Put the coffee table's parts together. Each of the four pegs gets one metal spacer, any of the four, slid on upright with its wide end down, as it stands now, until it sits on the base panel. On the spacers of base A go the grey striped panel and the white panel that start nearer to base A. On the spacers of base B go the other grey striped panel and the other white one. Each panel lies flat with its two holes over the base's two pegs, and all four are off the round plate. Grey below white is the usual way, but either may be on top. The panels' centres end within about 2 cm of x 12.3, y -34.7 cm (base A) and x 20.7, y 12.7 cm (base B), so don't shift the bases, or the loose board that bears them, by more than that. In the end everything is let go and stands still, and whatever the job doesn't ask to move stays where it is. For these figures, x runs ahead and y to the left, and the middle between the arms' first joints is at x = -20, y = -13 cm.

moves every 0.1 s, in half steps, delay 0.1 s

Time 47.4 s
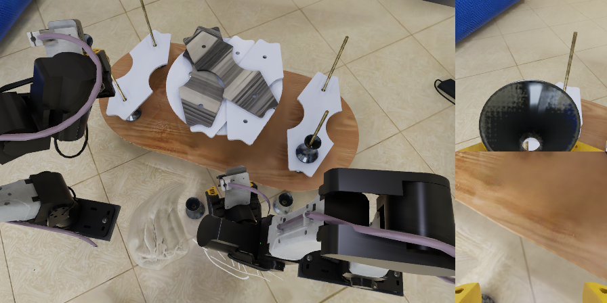C566 R500681307476554581597508523055 L435614357486520597599496515020

R456570448511462483500 L471482551507480489500
R462556452518468485500 L482502549502482489500
R469542456523472492500 L497520539495490498500
R474532463524478496500 L508532529489496504500
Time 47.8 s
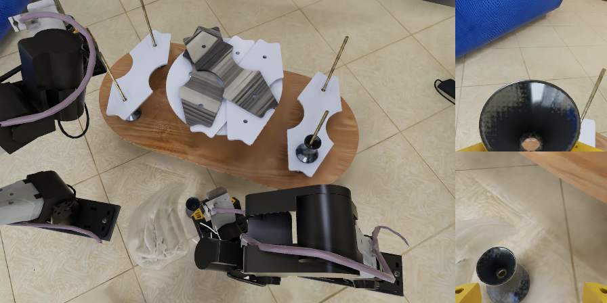C566 R490693298459549576589506545055 L428612365474517595595488528020

R485532471521482494500 L513532523488500507500
R490530478516484496500 L509528520490500508500
R494530496511490496500 L509526518490498508500
R496532506508494493500 L506526517490498508500
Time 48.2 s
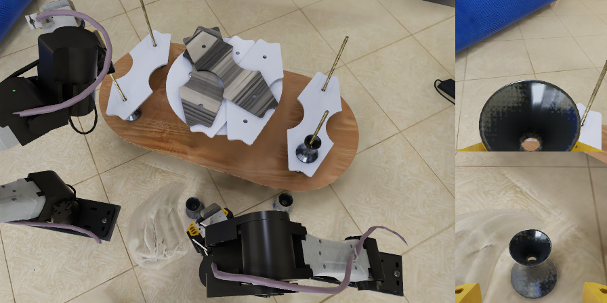C566 R487698295450542576585505553055 L430616367474521594596492528020

R494530513505496492500 L503520514491498505500
R492526513504498494500 L502512510495498504500
R496518512 L499508509
R499512509 L499508509
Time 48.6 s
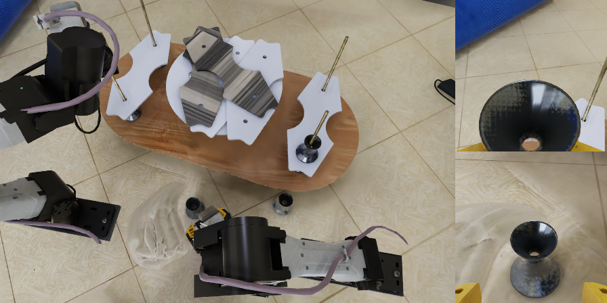C566 R486702295450541576584502554055 L431618368474522594596494528020

R500506506 L499508509
R498504507 L499508509
R498506507 L499508509
R499504503 L498506507
